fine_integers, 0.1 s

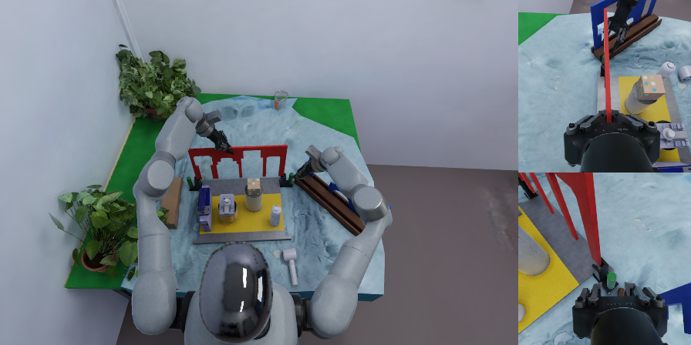R 703 -210 120, 29 41 -86, 81 -58 0, 43. L 695 90 295, 3 -50 -87, -100 -8 1, 8. Camera -132 -40 1397, 55 1 -84, 2 -100 1
70275,-21042,11959,-25089,-12883,-6785,4291,69452,9033,29527,20135,-18480,5244,795

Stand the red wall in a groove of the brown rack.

70282,-21014,11970,-25089,-12903,-6780,4364,69530,8989,31365,20146,-18558,5285,0
